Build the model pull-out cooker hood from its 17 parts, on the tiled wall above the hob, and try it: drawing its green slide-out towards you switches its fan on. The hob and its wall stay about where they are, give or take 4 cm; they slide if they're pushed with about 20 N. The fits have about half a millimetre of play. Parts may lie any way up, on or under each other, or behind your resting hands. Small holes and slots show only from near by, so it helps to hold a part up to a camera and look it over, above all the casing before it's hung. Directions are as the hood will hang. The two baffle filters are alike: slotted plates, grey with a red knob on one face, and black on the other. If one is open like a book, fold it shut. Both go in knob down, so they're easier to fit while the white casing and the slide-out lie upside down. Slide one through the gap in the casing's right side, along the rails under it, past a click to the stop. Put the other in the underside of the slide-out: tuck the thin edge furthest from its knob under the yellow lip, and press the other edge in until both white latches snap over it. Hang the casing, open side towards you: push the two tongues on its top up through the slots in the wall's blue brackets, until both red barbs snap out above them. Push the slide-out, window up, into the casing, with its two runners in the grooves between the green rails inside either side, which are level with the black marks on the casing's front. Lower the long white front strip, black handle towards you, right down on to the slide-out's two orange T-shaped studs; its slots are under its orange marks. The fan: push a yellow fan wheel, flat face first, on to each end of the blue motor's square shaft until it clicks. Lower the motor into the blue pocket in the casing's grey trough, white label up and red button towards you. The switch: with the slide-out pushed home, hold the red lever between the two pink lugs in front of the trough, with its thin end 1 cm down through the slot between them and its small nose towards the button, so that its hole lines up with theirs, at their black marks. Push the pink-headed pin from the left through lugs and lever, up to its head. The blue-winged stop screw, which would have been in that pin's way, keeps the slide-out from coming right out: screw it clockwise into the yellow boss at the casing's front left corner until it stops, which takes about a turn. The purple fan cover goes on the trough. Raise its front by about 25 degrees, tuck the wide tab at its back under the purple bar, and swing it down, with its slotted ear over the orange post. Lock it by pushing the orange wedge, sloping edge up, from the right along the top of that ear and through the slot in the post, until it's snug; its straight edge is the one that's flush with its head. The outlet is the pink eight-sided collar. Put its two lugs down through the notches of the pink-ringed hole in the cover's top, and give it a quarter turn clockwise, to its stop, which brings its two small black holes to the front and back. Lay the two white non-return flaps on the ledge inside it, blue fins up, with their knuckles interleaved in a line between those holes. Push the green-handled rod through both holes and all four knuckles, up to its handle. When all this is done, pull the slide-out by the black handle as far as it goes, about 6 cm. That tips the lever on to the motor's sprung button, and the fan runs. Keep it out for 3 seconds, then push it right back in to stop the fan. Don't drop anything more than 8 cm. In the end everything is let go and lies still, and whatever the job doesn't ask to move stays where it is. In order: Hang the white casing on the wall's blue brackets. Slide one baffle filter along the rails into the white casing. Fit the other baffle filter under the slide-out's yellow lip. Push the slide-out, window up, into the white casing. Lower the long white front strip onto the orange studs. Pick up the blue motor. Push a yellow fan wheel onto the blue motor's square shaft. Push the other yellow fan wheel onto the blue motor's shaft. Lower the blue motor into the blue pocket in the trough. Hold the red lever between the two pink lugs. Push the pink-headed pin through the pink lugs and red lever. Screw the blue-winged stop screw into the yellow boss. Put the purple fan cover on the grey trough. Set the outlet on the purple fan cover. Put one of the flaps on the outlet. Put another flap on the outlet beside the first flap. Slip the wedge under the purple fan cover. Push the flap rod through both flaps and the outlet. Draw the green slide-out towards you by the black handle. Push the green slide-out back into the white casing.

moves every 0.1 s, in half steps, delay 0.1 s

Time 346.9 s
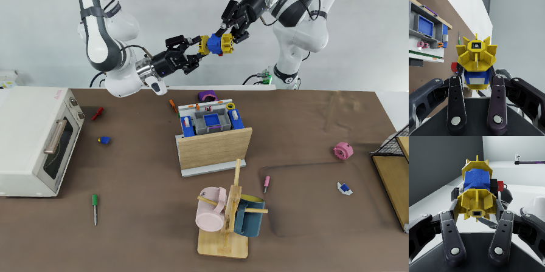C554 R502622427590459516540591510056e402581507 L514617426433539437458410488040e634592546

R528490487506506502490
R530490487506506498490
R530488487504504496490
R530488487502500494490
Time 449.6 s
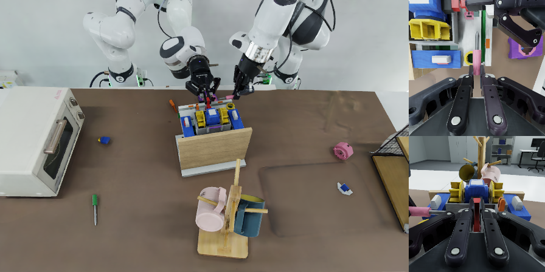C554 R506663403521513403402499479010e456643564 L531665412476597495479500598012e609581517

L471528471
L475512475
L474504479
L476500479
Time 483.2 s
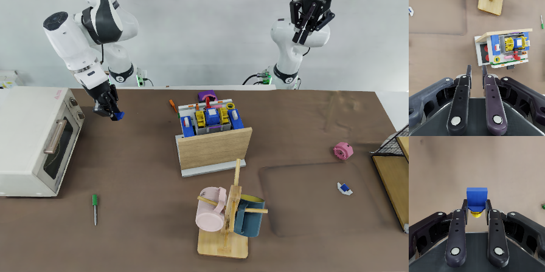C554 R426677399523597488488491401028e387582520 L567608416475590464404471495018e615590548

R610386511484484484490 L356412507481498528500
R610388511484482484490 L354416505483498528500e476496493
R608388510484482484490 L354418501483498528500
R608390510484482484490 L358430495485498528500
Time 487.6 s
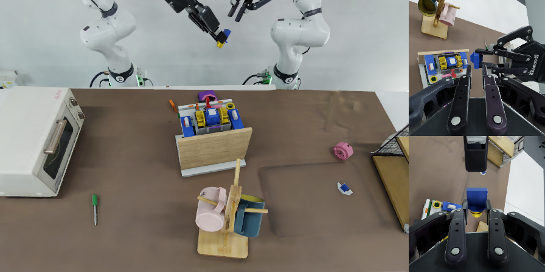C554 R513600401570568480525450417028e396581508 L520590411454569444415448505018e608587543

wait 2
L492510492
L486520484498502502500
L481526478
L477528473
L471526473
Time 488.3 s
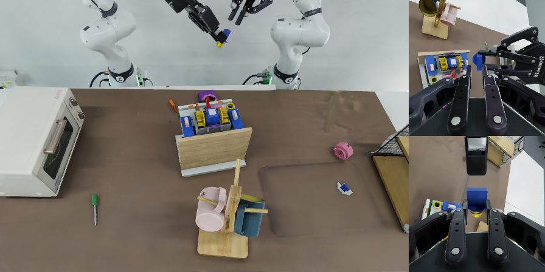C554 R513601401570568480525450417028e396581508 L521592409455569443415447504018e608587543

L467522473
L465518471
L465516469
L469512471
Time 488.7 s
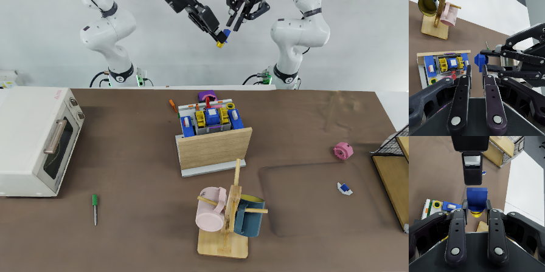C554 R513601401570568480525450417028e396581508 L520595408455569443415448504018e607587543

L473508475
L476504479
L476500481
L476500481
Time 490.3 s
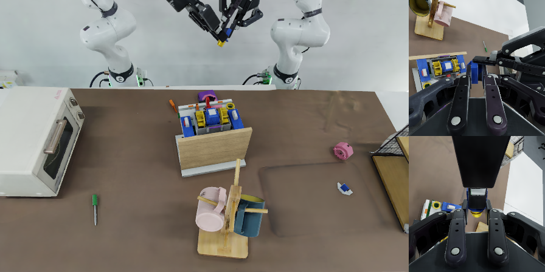C554 R513600401571568480526449418028e396581508 L515597404453568444416447506019e606585537

R500504498 L510500508
R500504500 L510502508
R500504500 L510502508
R500506500 L508504508
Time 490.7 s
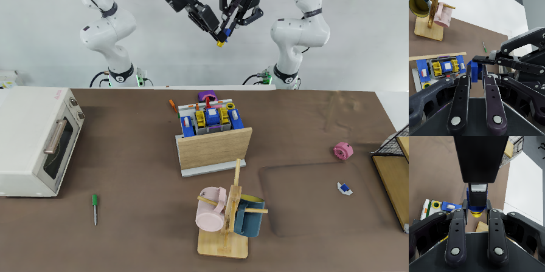C554 R513600401571568480525449418028e396581508 L515596404453568444416446506019e606585538

R500504500 L508506508
R500504500 L506508506
L504508504
L504506500
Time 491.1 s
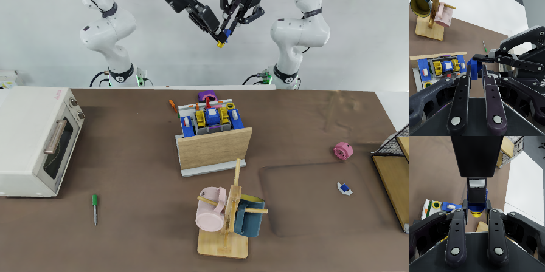C554 R513600401570568480525450417028e396581508 L516596405453568444416447506019e606585539

L502504498
hold
hold
hold
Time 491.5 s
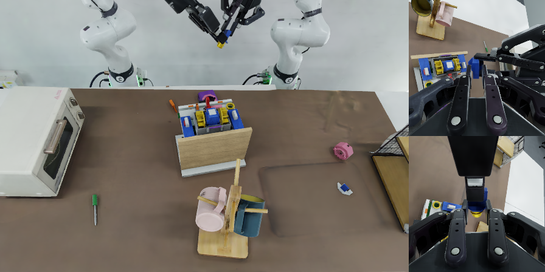C554 R513601401570568480525450417028e396581507 L516597405453568444415447506019e606586539

hold
L498500498500500500482
L498500498500500500482
L498500498500500500484
L498498498500500500491
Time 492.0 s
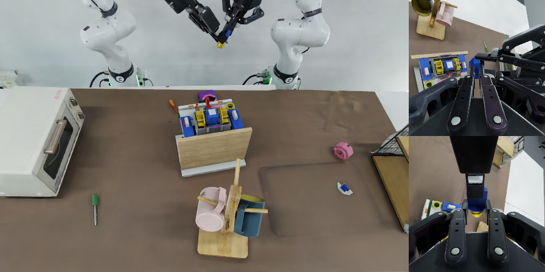C554 R513601401570568480525450417028e396581507 L516597405453568444416447506009e606586539

L498498498500500500491
L498498498500500500491
L498498498
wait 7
R500500502500500502514
R500502502500500502509
R500502502500500502509
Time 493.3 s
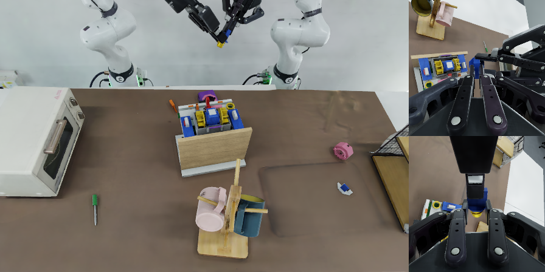C554 R513600401570568480526450417034e396581507 L516596405453568444416447506009e606586539

hold
hold
R498502496
R498502496
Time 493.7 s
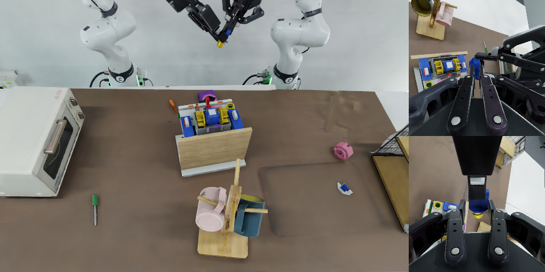C554 R513600401570569481526450417036e396581507 L516596405453568444416447506009e606586539

R498502496
hold
hold
hold
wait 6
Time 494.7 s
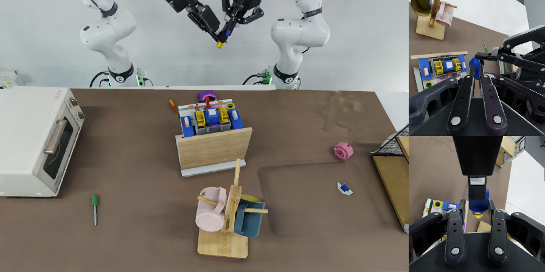C554 R513600401570569480526450417036e396581508 L516597405453568444416447506009e606585539

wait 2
R496494502
R488488506 L500500502
R478476509
R468466513
R449450523
R433440528504500502500
R411452530512514504500 L508514506508492498491
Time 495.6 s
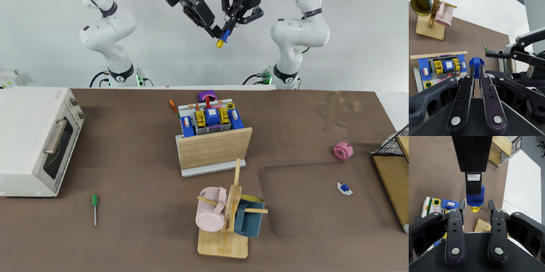C554 R509596401570568478525449418036e394581510 L516597405453568444416447506009e606585539

R393470528520528506500 L512530512518482494491
R377502525528546509500 L520554518530470491491
R367528525532556511500 L523570523538462487491
R363554527536564513500 L529592527546452485491
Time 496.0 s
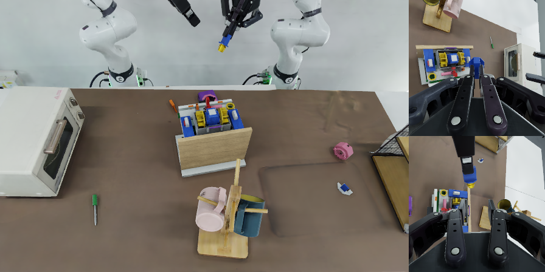C554 R493591403564572473511457410036e390582516 L517602407460576449414449493009e604586539

R359568527538568513500 L533608529552446483491
R357578527540570513500 L533624525556442481491
R357582525540572511500 L531634523558440479491
R359584523540572511500 L528636515556444481491
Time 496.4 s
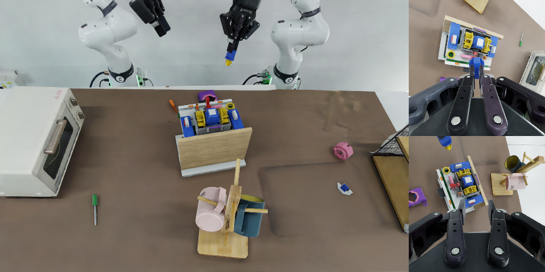C554 R473600404547582467479474406036e387584526 L523619414479591464417464458009e599585536

R363584521538572511500 L524636509554446483491
R365584521540574511500 L518626498548454485491
R367584521540574513500 L512620492542460487491
R369584521540574513500 L502606482532470489491
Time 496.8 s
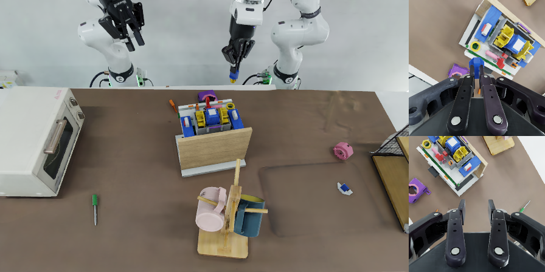C554 R449614405527592470440491420036e390585533 L528642416495599490431489428009e595583523

R374584519540574513500 L497598476524478491491
R382580519538570511500 L491580472514486494491
R390576517536568511500 L489568470506492496491
R404568512534560509500 L489542476
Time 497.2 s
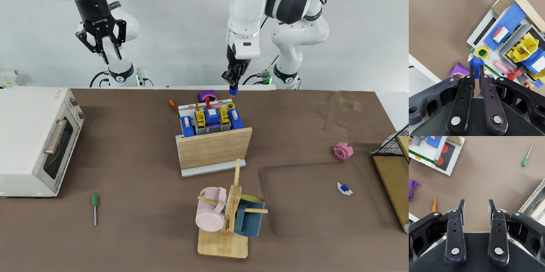C554 R432625407512597479417498444036e394585534 L528655413499600500437500422009e595582513

R416564508532556509500 L490522484
R430554504528548507500 L492508492
R442548505526542507500 L494502494
R456536505524534505500 L496502494
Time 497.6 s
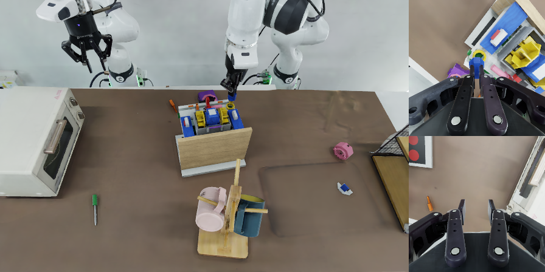C554 R419634408503599490404500472036e397584532 L527658411499600502438501422009e595582508

R466528505520528504500 L498504494
R482514504516518502500 L498506496
R492502504510508500500 L498506498
R500494504508502500500 L498506500
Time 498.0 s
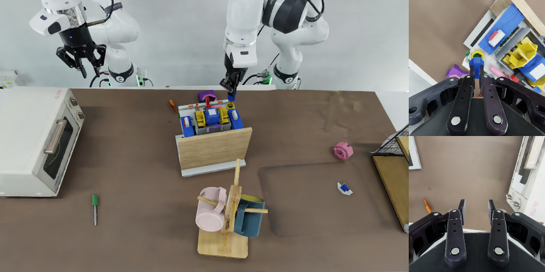C554 R413640408500600497401500486036e398583529 L527658410499600500439500421009e595582509

R502490504 L500506500
R502490502 L500506502
R502492502 L500506502
R502494500 L500504502
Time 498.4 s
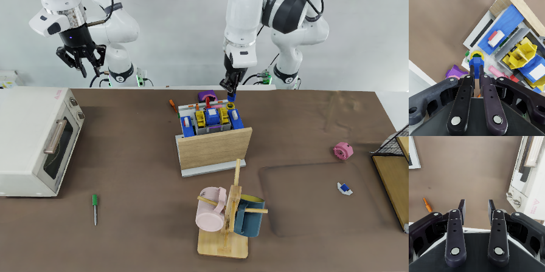C554 R413639409500600498401499487036e399583528 L527658410500600500439499421009e595582509

R502498498
hold
hold
hold
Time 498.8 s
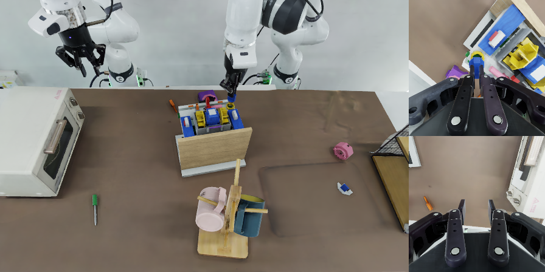C554 R413639408499600500401500487036e399583527 L527659410500600500439500421009e595582509

hold
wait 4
L500506498
L500512498
L500514498
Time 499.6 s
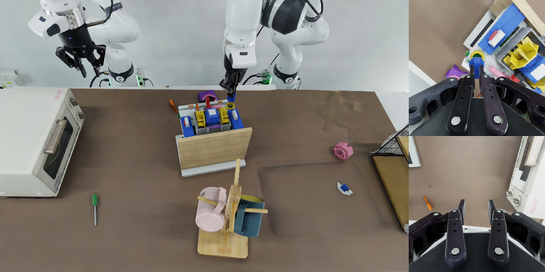C554 R413639408499600501401500487036e399583526 L526659410500600500439499421009e595582509

L500510500
L500506500
hold
hold
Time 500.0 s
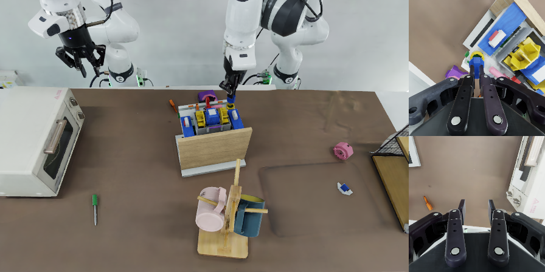C554 R413639408499600501401500487036e399583526 L526660410500600500439499421009e595582508

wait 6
L500504500
L500508500
L500510500
L500512500
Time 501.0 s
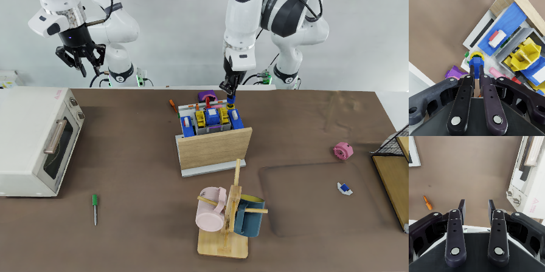C554 R413639408499600501401500486036e399583526 L526661410500600500439499421009e595582508

L500512500
L500510500
L500510500
L500510500
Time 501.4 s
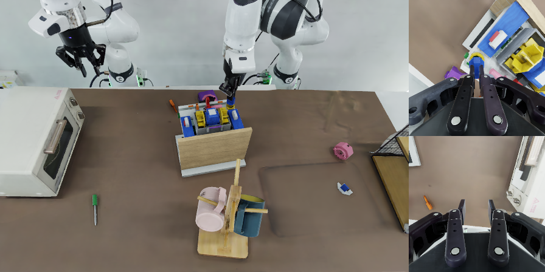C554 R413639409500600501401500486036e399583527 L526663410500600500439499421009e595582508

L500512502
L500514502
L500510504
L500506504
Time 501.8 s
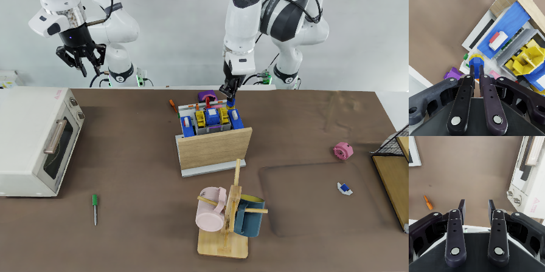C554 R413639409500600501401500486036e399583527 L526664410500600499439499421009e595582508

hold
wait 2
L500502504502520500491
L500504504502542500491
L500504504502580500491
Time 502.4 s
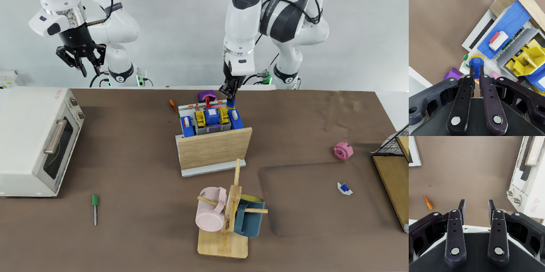C554 R413639409500600501401500486036e399583527 L526665410500600499436499423009e595582508

L502506504502608500491
L502504504502628500491
L502504504502634500491
L502504502500638500491
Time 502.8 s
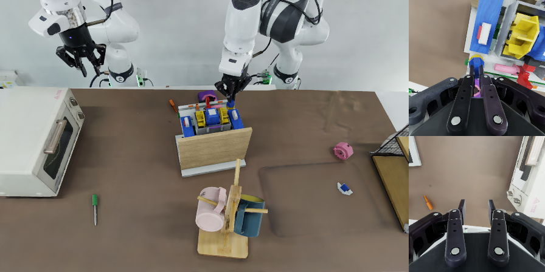C554 R413639409500600501401500486036e399583527 L527665410500600500403500474009e596582507

L502504502500638500491
L502504502500640500491
L502504502500640500491
L502504500500640500491
